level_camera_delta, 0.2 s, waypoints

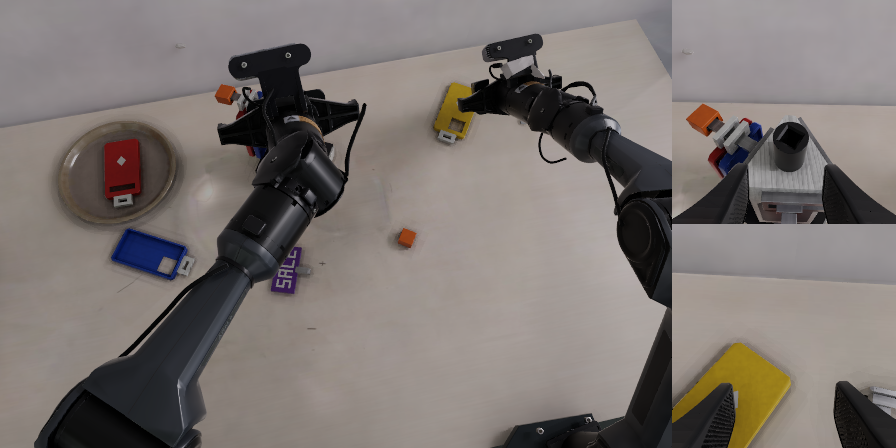R 268 690 544, -11 67 74, 97 -8 22, 52. L -68 521 383, -17 59 79, 98 1 21, 40. Camera 764, 0 92 38, 100 0 0

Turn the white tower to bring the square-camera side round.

R534506498509511500501 L500500500500500500501
